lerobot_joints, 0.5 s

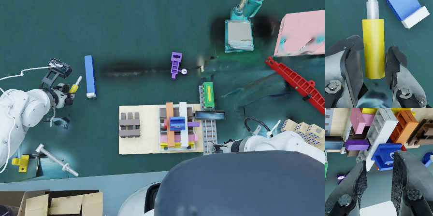R joints -73 -34 56 -138 156 -38 -72, 258 -113 188, 15 42 -89, -34 87 35, 22. L joints 29 -31 -10 -76 18 -13 -32, 505 356 93, 44 -26 -86, -50 -86 1, 18. Camera 170 52 1050, 26 -2 -97, -7 -100 0
{"right_j1.pos": -73.0, "right_j2.pos": -33.9, "right_j3.pos": 56.2, "right_j4.pos": -138.4, "right_j5.pos": 156.3, "right_j6.pos": -38.2, "right_j7.pos": -71.9, "right_grip.pos": 18, "left_j1.pos": 28.6, "left_j2.pos": -30.8, "left_j3.pos": -9.7, "left_j4.pos": -75.8, "left_j5.pos": 17.9, "left_j6.pos": -12.6, "left_j7.pos": -31.9, "left_grip.pos": 15}

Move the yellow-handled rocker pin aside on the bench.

{"right_j1.pos": -73.0, "right_j2.pos": -33.9, "right_j3.pos": 56.2, "right_j4.pos": -138.4, "right_j5.pos": 156.3, "right_j6.pos": -38.2, "right_j7.pos": -71.9, "right_grip.pos": 19, "left_j1.pos": 34.0, "left_j2.pos": -28.6, "left_j3.pos": -11.7, "left_j4.pos": -70.3, "left_j5.pos": 22.7, "left_j6.pos": -21.9, "left_j7.pos": -25.8, "left_grip.pos": 0}
